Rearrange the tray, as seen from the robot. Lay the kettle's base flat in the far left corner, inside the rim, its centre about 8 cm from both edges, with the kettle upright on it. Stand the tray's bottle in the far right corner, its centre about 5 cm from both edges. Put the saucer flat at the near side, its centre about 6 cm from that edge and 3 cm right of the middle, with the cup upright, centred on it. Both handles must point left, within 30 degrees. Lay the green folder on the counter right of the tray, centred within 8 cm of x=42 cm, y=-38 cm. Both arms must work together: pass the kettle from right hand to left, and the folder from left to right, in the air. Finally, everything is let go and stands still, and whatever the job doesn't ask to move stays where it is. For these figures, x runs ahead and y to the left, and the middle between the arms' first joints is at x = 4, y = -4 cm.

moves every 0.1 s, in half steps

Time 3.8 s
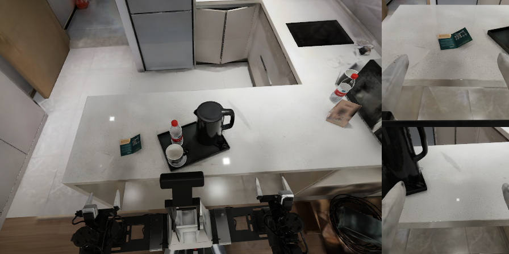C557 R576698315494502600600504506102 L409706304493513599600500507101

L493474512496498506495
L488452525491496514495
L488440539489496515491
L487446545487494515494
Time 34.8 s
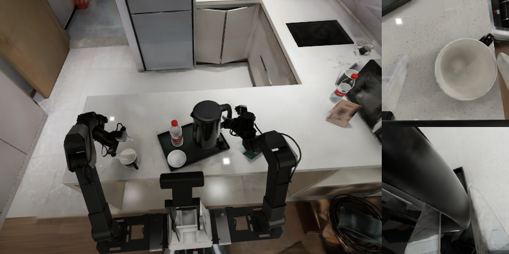C557 R541711401459540582588540525028 L421720361562578494492499400101

R476434505518472505490 L554450531499478484500
R472434504518472505490 L552450529499480484500
R470432504518470505490 L554448527499482484500
R468436502516470505490 L555446525497484484500
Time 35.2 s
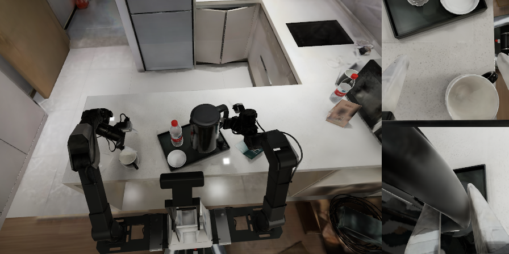C557 R534708399441539571580542544028 L432712367571571501507495400101

R468440500516470505490 L555444521497484482500
R466444498516470505490 L555442517495486480500
R464446496514470505490 L553440511495488480500
R462448494512470505490 L554440509493490480500
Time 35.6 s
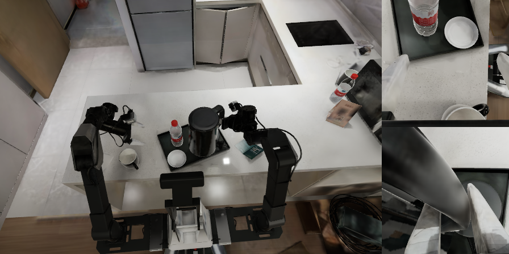C557 R528706396426537557567543560028 L442702370580560506517486402101

R461448490512468505490 L554438505491492479500
R457450487512468505490 L554436501491494479500
R453452483512468505490 L552436499491494479500
R451454481510466505490 L552436497491496479500
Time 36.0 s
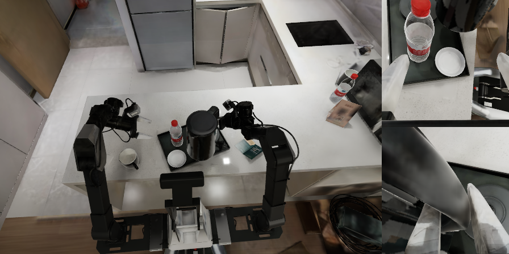C557 R519704393415535539552543574028 L453691371587549506520474406101

R451454477508466504490 L554438497491496479500
R451454475508466504490 L560454506495498482493
R452456473510466505490 L565466512499500486493
R450458469508466504490 L569478512499500488460
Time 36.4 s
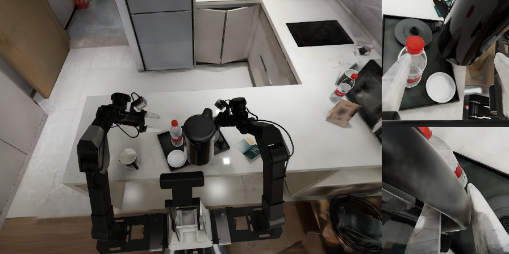C557 R510701387408534519533542585028 L465684374592539506520467408088

R450460467506466504490 L571480512501500488460
R454460465504468506490 L566480506501502490464
R460462470504474506490 L556476499503502490483
R469464474504478504490 L544480499502502492494
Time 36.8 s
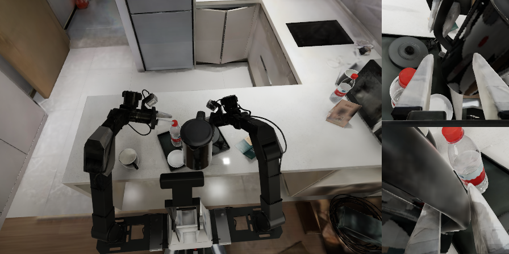C557 R502700382406534501516542589028 L477681376594532506518465408046

R481468483504486504490 L524486495
R485468485504490506490 L518486495500502496500
R485468483504488506490 L520486497498500494500
R483468481504486504490 L522486495
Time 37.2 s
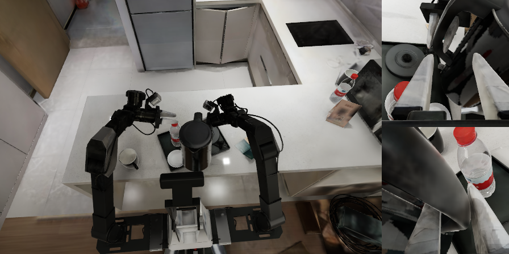C557 R499699380406534495510541591028 L481680377595529506517464408046

R485468483502488504490 L518488493500502496500
R489468485502490506490 L514484493
R489468485502490506490 L512486493500502496500
R489470485502490506490 L514486495
